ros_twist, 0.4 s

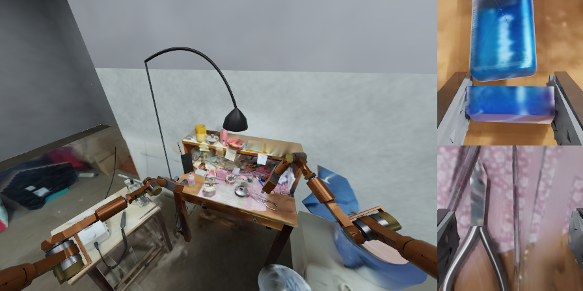R 658 -282 202, 17 24 -96, 83 -56 0, 42. L 750 263 138, 59 -34 -73, -49 -87 1, 26. Base. Camera 68 -2 875, 85 0 -52, 0 -100 0

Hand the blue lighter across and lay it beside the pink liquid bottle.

right_twist: {linear: {x: 0.003, y: -0.011, z: -0.033}, angular: {x: -0.09, y: 0.06, z: 0.00}}
right_gripper: {position: 0.035}
left_twist: {linear: {x: 0.005, y: -0.005, z: 0.008}, angular: {x: -0.02, y: -0.02, z: 0.01}}
left_gripper: {position: 0.038}
cmd_vel: {linear: {x: 0.000, y: 0.000}, angular: {z: 0.000}}
